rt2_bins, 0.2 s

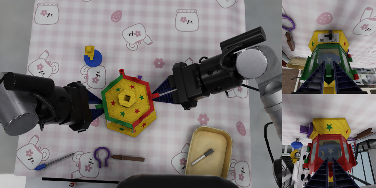R 340 -17 113, -17 75 -64, -97 -22 0, 11. L 309 126 110, 11 -50 -86, 97 22 0, 22. Camera 162 15 968, 21 1 -98, 3 -100 0

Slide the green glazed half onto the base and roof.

0 128 128 128 128 128 128 255 129 128 129 128 127 128 201
